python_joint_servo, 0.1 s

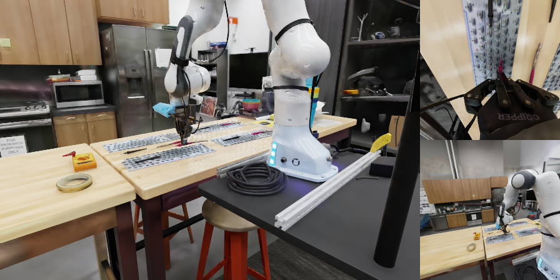R joints 55 18 -33 -149 17 164 107, 418 122 42, 2 -6 -100, 98 -18 3, 10. Camera -413 720 358, 71 -64 -29, -67 -74 -1
arm.servo_j([0.961, 0.311, -0.573, -2.596, 0.304, 2.858, 1.874])
arm.gripper.move(0.010)

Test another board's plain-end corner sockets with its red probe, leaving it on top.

arm.servo_j([0.900, 0.325, -0.498, -2.616, 0.357, 2.875, 1.789])
arm.gripper.move(0.000)
